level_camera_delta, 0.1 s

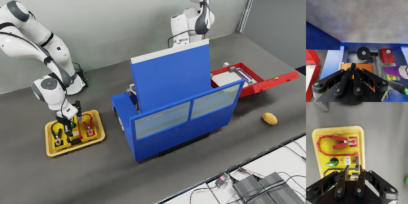R -462 954 704, -2 100 -2, 33 -1 -94, 37. L 194 784 958, 19 86 -47, -89 -4 -45, 0. Camera 1077, 0 71 70, 100 0 0

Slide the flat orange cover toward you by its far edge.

R507506499502496498501 L494514493505504497499
